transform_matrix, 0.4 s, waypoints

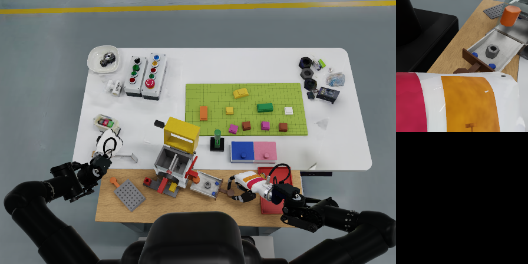R 287 -125 71, -34 78 -53, 91 41 0, 25, tips -71 112 181, -80 167 200, -69 120 145, -87 120 134, -108 124 127. L 447 352 45, -4 33 -94, 94 -31 -15, 34, tips -1 139 171, 4 197 183, 17 144 132, 32 153 122, 53 161 116. Camera 19 -29 1207, 41 2 -91, 2 -100 -2
right matrix: -0.215 0.914 -0.343 0.287 0.484 0.405 0.776 -0.125 0.848 0.001 -0.529 0.071; gripper: 0.025; thumb: -0.071 0.112 0.181; index: -0.080 0.167 0.200; middle: -0.069 0.120 0.145; ring: -0.087 0.120 0.134; little: -0.108 0.124 0.127
left matrix: 0.337 0.941 -0.040 0.447 0.893 -0.306 0.329 0.352 0.298 -0.147 -0.943 0.045; gripper: 0.034; thumb: -0.001 0.139 0.171; index: 0.004 0.197 0.183; middle: 0.017 0.144 0.132; ring: 0.032 0.153 0.122; little: 0.053 0.161 0.116

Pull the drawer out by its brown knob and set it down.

right matrix: -0.216 0.914 -0.344 0.287 0.480 0.407 0.777 -0.124 0.850 0.003 -0.527 0.054; gripper: 0.012
left matrix: 0.347 0.937 -0.040 0.446 0.892 -0.316 0.324 0.352 0.291 -0.148 -0.945 0.045; gripper: 0.038; thumb: -0.001 0.140 0.171; index: 0.004 0.195 0.183
